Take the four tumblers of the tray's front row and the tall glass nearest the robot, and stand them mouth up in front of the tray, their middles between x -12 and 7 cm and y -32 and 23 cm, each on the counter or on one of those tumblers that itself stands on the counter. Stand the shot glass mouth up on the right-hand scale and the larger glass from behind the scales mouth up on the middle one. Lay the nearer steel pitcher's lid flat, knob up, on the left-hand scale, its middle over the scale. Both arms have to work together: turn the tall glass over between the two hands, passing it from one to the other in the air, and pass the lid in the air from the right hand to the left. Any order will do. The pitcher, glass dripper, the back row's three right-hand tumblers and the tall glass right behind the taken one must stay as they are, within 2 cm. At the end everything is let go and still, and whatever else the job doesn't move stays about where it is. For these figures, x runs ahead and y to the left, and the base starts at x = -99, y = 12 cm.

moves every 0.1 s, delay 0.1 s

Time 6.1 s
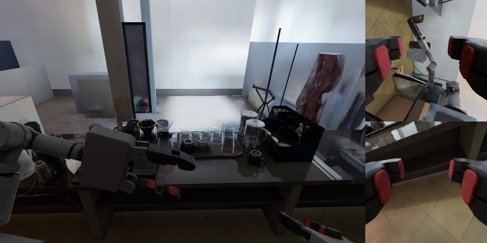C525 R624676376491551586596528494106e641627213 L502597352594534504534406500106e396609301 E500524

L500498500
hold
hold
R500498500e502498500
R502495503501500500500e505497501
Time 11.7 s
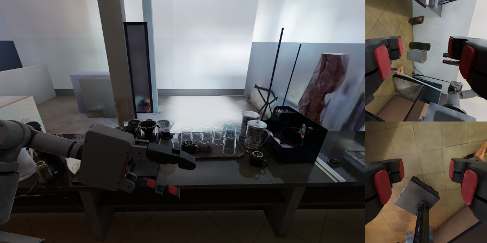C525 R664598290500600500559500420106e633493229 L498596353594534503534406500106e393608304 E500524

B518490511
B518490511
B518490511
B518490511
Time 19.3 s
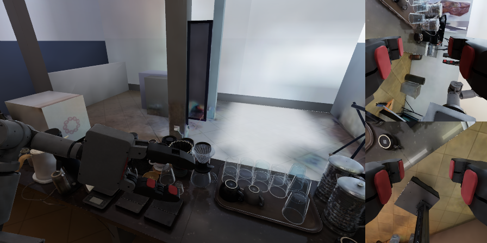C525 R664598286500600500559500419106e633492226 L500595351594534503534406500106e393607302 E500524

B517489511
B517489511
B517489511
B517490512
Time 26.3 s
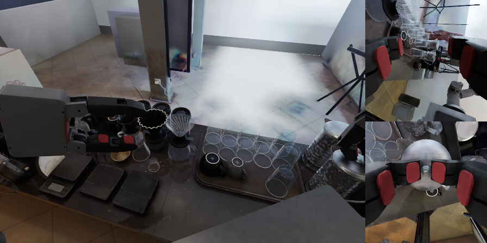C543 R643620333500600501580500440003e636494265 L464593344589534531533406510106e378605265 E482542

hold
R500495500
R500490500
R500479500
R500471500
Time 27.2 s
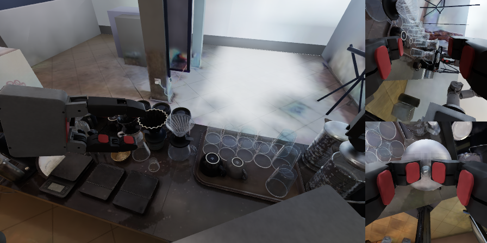C543 R640607332500600500579500438003e632492264 L464593344589535531533406511106e378605265 E482542

R452498507498505504498 L502505505500501500500e496498500
R443499508497506504498 L502505505
R439500508497507504498 L502505504
R438500509497507504498 L502504505501501500500
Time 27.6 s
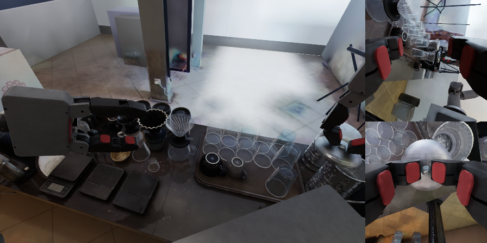C543 R619606336494600497573502432003e624488271 L465596346589535530533406511106e377605265 E482542

R437499509497507504498 L501503503
R438500509497506504498 L501501501
R438500509496506504498
R438500509496507504498
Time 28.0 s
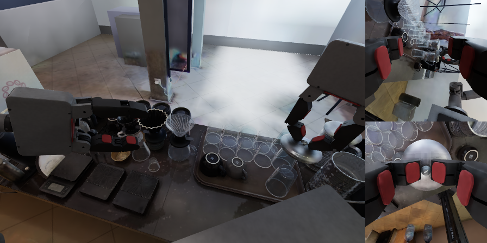C543 R592606340487599493566503425003e612485279 L465597347589534530533406510106e377605265 E482542

R438500508497507505498
R437500508497507505498
R438500509497507504498
R438500509497507504498
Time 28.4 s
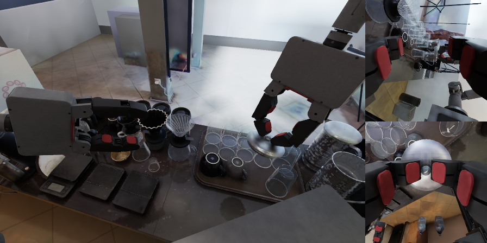C543 R566606344480597490557504418003e601485288 L465597347589534530533406510106e377605265 E482542

R438500508497507504498
R438500508497507504498
R438500509497506504498
R437500509497506505498
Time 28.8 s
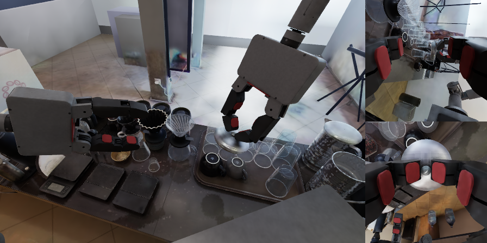C543 R539606348473596489547503412003e588487295 L465597347589534530533406510106e377605265 E482542

R438500508496507505498
R438500508496507504498
R440500507497507504498
R442501507497506504498
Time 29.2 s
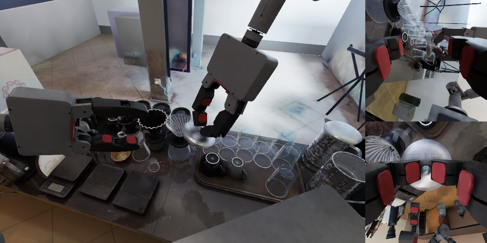C543 R513605353465593488538502407003e577493303 L465597347589534530533406510106e377605265 E482542

R455500506498505503498
R466500504498504502498
R480500502
R491501501
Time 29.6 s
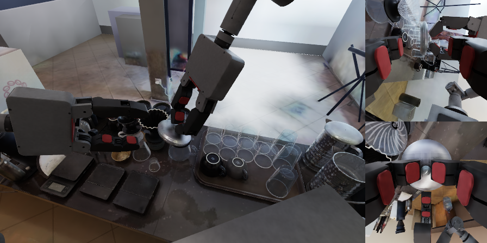C543 R494605355461591488531501405003e569498307 L465597347589534530533406510106e377605265 E482542

R497500500
hold
hold
hold
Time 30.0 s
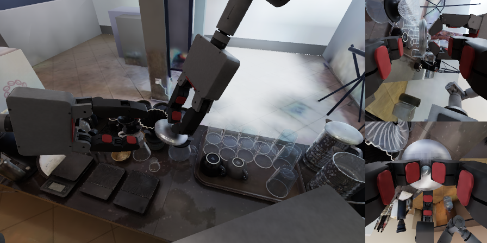C543 R493605356460591488531501405003e568499308 L465597347589534530533406510106e378605265 E482542

L503502503499500500500
L506503506498499500500
L516507510
L525512512498499499500
L528513511498500499465
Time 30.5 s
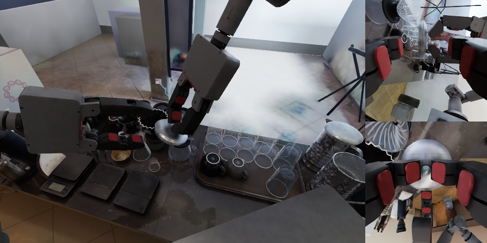C543 R493605356460591488531501405003e568499308 L470599350589535530533406512106e380605266 E482542

L527513510500500500465
L518508506500500500508e500503498
L511505504500500500510e492500498
L504502502500500500460
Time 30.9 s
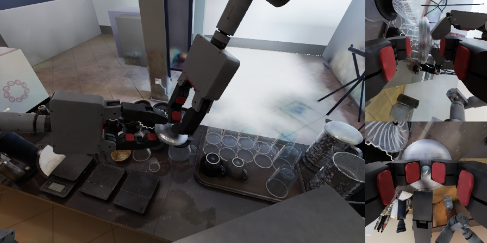C543 R493605356460591488531501405003e568499308 L480604353589535529533406512072e384606267 E482542

L499499501500499500460
L502501500500500500479
L505502502500500500474
L505502501500500500495e493499499
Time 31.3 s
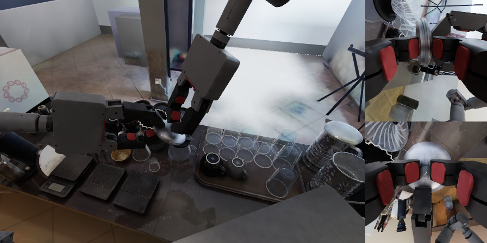C543 R492605356460591488531501405003e568499308 L481604354589535530532406512014e383606266 E482542

L504501501e491498498
R503494501500500501540 L502500501
R505487502500500501540
R511474503500500500540
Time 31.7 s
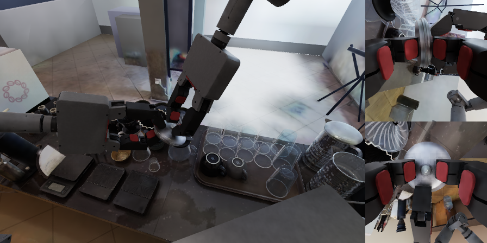C543 R493604356460591487531501405037e569499308 L482605354589535530533406512003e381606266 E482542

R516463504500500500540
R515469504500500500540 L490500503
R513479502500500499524 L480500506e484491500
R521489498501499498509 L462499510e477484501
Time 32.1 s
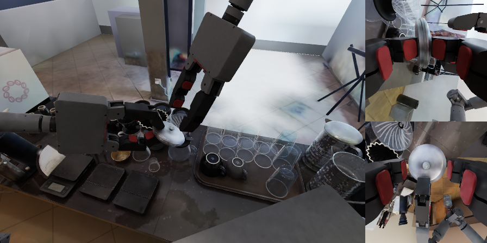C543 R499591357460591488531501405102e573497308 L480605354589535529532406513003e380605266 E482542

R531497494502498497500 L446499514
R546499491503497495500 L439499509
R557498489503496493500 L437497503500499500498
R561498488503495493500 L434499498499494500498
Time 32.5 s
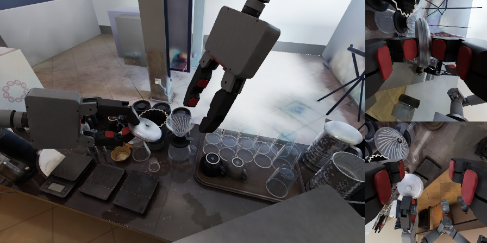C543 R515590354466593489535502406106e578492302 L457605359589535530532406513003e369598265 E482542

R561499488504495493500 L433498495500489501498
R562499488504496493500 L432500495500486502498
R561499488504496493500 L433501495499485502498
R561501487503495493500 L432505494499484502498
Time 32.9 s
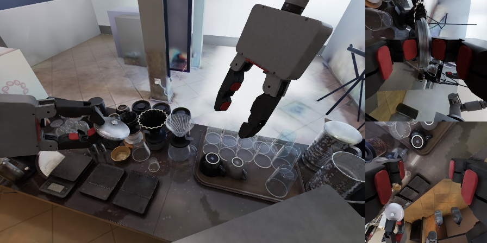C543 R541590349477597492542502409106e586486291 L428604358582536544532407518003e357600255 E482542

R560503488503495493500 L433509495499484502498
R561519488504496493500 L433524495499485502498e493519467
R562534488504496493500 L433534495500485502498e500523466
R562546489504495492500 L434541497499484502498
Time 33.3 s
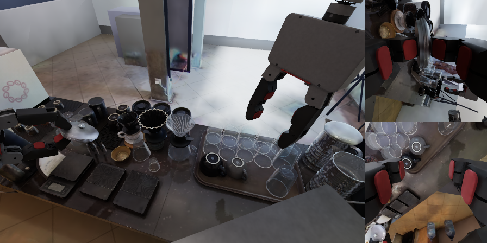C543 R568596343488599496548502412106e595483281 L399611356569538562528408526003e351607241 E482542

R561552490504495493500 L436546498499484501498
R552555491503496494500 L451547501500488501498
R543556492503497495500 L466548503499492501498
R524550496502498497500 L482545502499496501498
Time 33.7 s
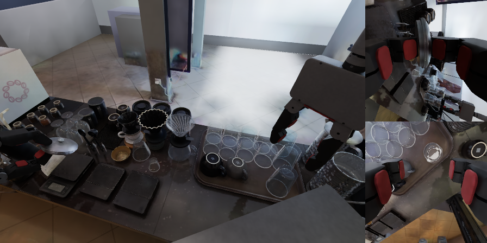C543 R592618338499600500553501415106e603483275 L375630356554540574525409532003e354617228 E482542

R507545500 L496542500
R503529500 L500530500
R501514501 L500519500
R500505499 L500508500
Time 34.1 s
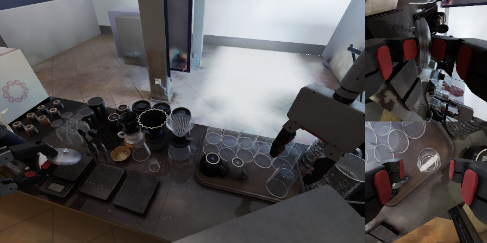C543 R597634338500600501554501416106e605484280 L373646356552541574525409533003e357621225 E482542

hold
hold
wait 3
R501502499 L500503500
R502504498 L500506500499500501498
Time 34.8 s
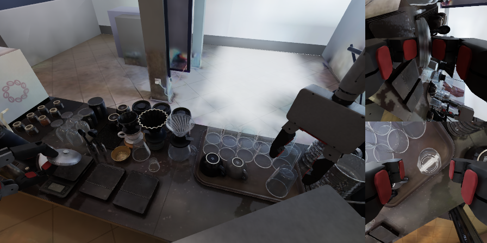C543 R597635338500600501554501416106e606484281 L373647357552541575525409533003e358621225 E482542

R502513496 L500512500496499502498
R503522496 L500518500494499504498
R502527498 L500520500494500504498
R501529500 L500518500495500503498
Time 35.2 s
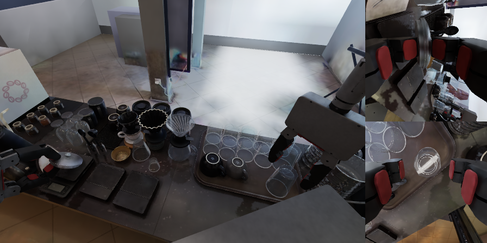C543 R597642337500600501554501416106e607485284 L372652356550547572528412538003e358621226 E482542

R501526500 L499513501497500503498
R501522500 L499510500497500502498
R502513501 L500506500498500501519
R503505502 L500502500499500501519
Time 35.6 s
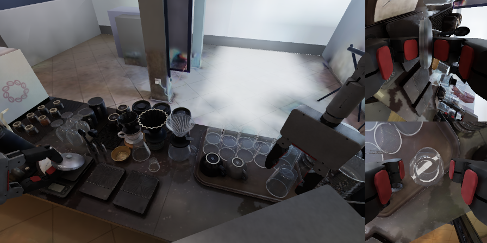C543 R598652337500600501554501416106e608488292 L372657357548552570531415542003e357620227 E482542

R501502501500500500460e508502502 L498501498500500501530
R500500500500500500460e508501501 L497500496500500500516
R501500500500500500460 L495500494500500500525
R500500501500500500460 L494500492500500500529
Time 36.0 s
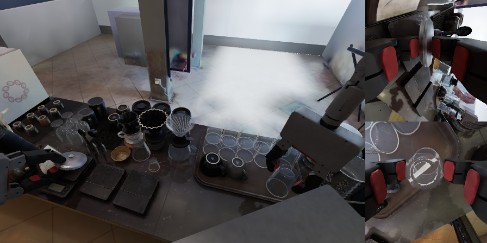C543 R598654336500600500554500416061e610488293 L372658356548553570531415543037e357620227 E482542

R500500500500500500460 L493499489500500500517
R500499500500500500460 L492499488500500500521
R500498500500500500460 L488498482
R500497500 L484497476500500500509
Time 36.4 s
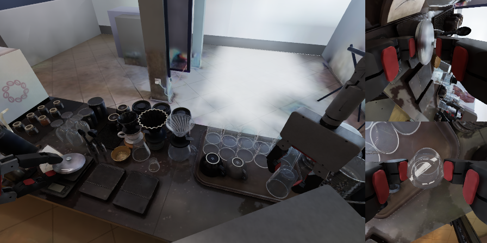C543 R598654336500600500555500416059e610488293 L369657351548553570531415543063e356620223 E482542

R500485500 L488493481501500499505
R500473500 L492490488502500498500
R500461501 L496473494507500495505
R500453500 L500457498511501493515
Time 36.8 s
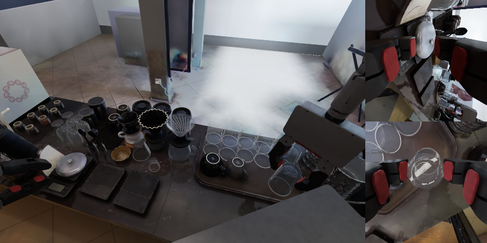C543 R598646336500600500555500416059e610486287 L364653344549549572529413540061e354620219 E482542

R500444500500501501490e508494465 L502448500514501491540
R500437500500501503490e511496467 L502444500515500490540
R500437500498504511490 L515443505514501489511
R498439501497508519490 L528444510514503490500
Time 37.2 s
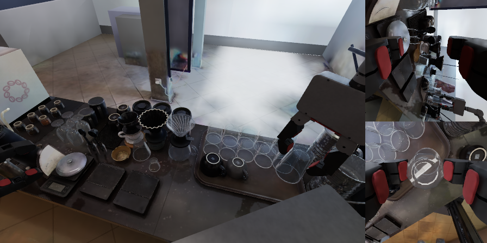C543 R598621336496600500553502415058e614485274 L364632344555527579516404522105e356621218 E482542

R484441505496511526490 L546451516510504493500
R470441512495512529490 L559456522506505495500
R455451520495512530490 L563460524503506497500
R445461525495512530490 L563462524502506498500
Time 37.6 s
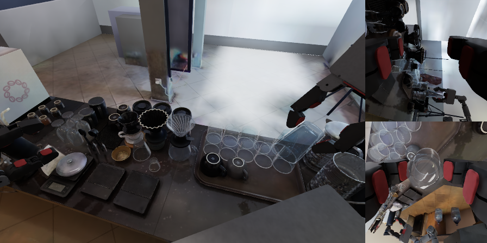C543 R590596341459591499535515407058e631492273 L386611351562511577508401508106e364625224 E482542

R443477527495513530490 L564462524502505498500
R442491528496513530490 L564463524502505498500
R441497530496513530490 L564465524502506498500
R442499529495513530490 L563468524502505498500
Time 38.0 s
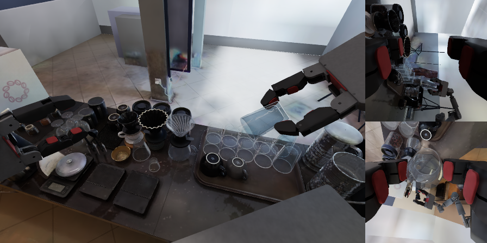C543 R566589353424565505509519402057e646504279 L413596361569507572505400505106e372625236 E482542

R442499529495513530490 L564479524502505499500e531496531
R442499529495513530490 L564489524502506499500e533496527
R443499530495512529490 L563496524502506498500
R444500530495512528490 L563499523502505498500
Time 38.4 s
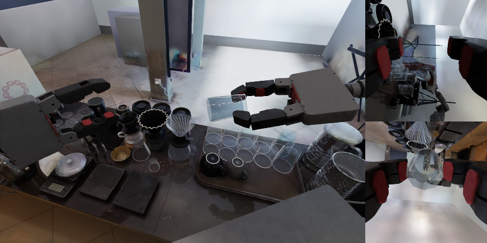C543 R540589365405527518485512402057e659523288 L441588372575503566503400502106e383623248 E482542

R445502531495510521490 L551499518502504499500
R440508534495509515490e449505585 L536498514502503499500e504495508
R439506533497505508490e445505570 L519499507e492497502
R441506529497501502490 L506500502
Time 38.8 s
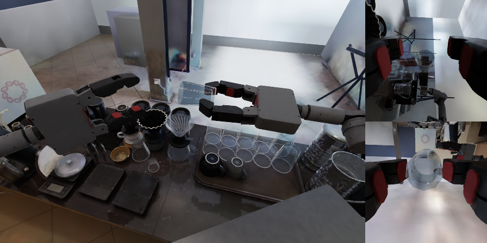C543 R515589378404502529471502404055e649531314 L460588378578500562501400499106e390621253 E482542

R446499525
R452500524
R468499513 Le489499498
R485500506 Le487499498
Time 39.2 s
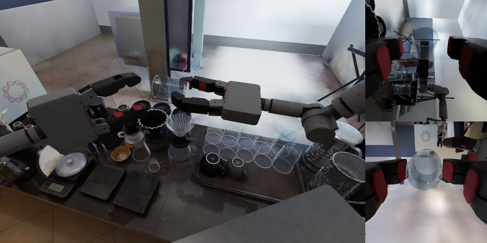C543 R493589388404501529471500404054e632532330 L460587379578500562501400499106e389621253 E482542

R495499503
R499498500
R500498500
hold
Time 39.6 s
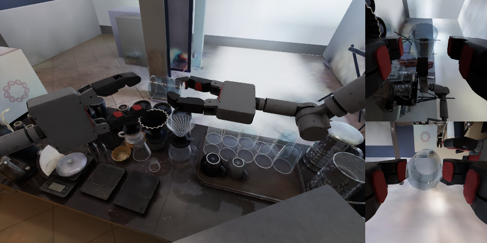C543 R491589389404501529471500404054e629532332 L460587379578500562501400498106e386621252 E482542

hold
hold
hold
hold
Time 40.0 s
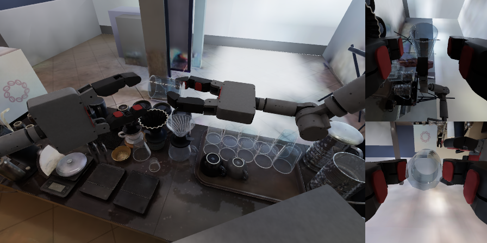C543 R491589389404501529471500404054e629532332 L461587379578500562501400499106e386621252 E482542

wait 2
L505500502
L510502504
L520502511
L529502518e506493511
L531502522e503489514
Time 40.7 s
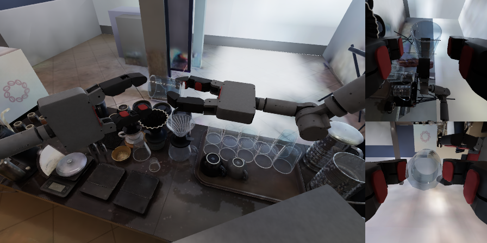C543 R491589389404501529471500404054e629532332 L467589382578500562501400499106e389621254 E482542

L530499524
L527498521
L523498518
L514498511500500500460e492490509
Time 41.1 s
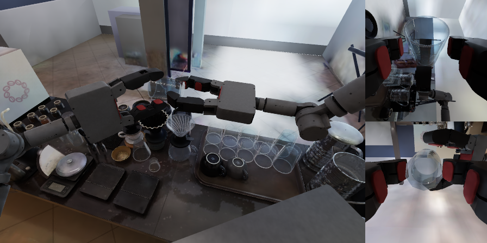C543 R491589389404501529471500404054e629532332 L479589391579500562500400500106e392617260 E482542

L505498505500500500460e483493504
R500500500500500500460 L501499501500500500460
R500500501500500500460 L500500500500500500460
R500500499500500500460 L500500500500500500460
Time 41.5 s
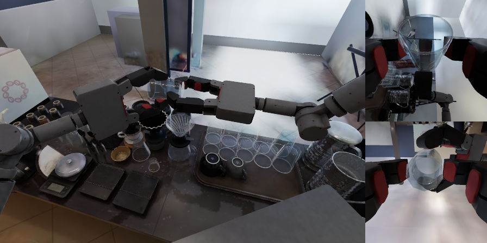C543 R491589388404501528472500404052e629532332 L483589393579500562501400499063e390614262 E482542

L500499500500500500460
L500500500500500500460
L500500500500500500460
R500499500500500500540 L500499500500500501460
R501500500500500500540
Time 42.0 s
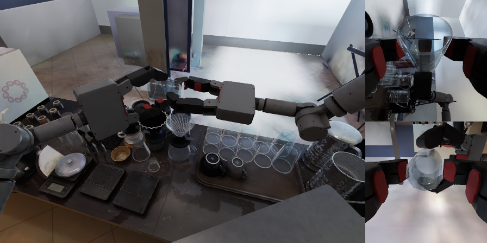C543 R491589388404501528472500404052e629532332 L483589393579500562501400500061e389614262 E482542

R500500500500500500540
R499500500500500500522 L500500500500500500460e489497500
R505500498500500500534 L500499500500500500460e486496500
R511500496500500500506 L499499500500500500460
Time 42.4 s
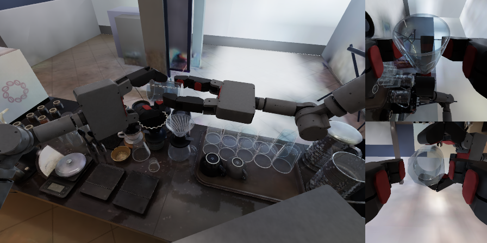C543 R491588389404500528472501404104e630532331 L482590393579501562502400499055e387614262 E482542

R527500492 L500500500500500500460
R541499488
R535500490500499498500 L498500492
R525499494500499497500 L496500485e483506489
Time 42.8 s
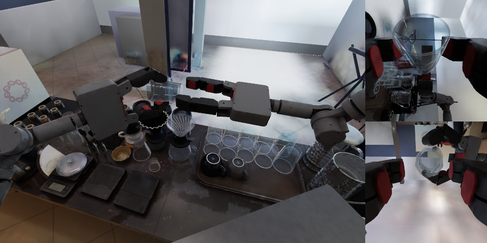C543 R504589386404501529471501404106e638531325 L482589393579501562502400499055e385614261 E482542

R518499498502496488500 L496501466503503502490e478511480
R514500500502492480500 L497501449506505505490
R515496502504490475500 L509502437512510512490
R516498502504489471500 L520504432517514517490
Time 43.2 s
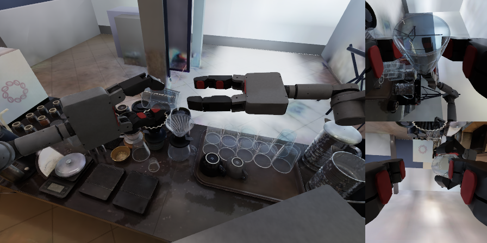C543 R512588385404520521480506402106e640520316 L481589377582502557508401491055e378618254 E482542

R516499501504489469500 L526502429520516519490
R516500500504488468500 L528502429521517520490
R516505499504488469500 L531509441522518520490
R515511500504488469500 L535516453522518520490e500482520
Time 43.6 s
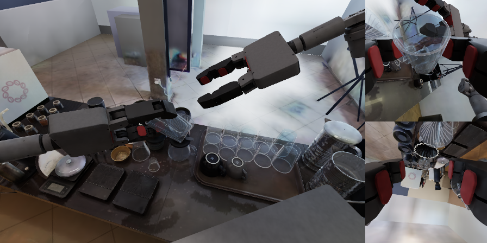C543 R519588386420560509501516401106e620502312 L491590347592512538529414458055e370615253 E482542

R516530500503488469500 L540533468522517520490e512483525
R515546498502488469500 L544547480522517520490
R516554499502489470500 L544554485521518521490
R516558499502488470500 L545556485521518521490
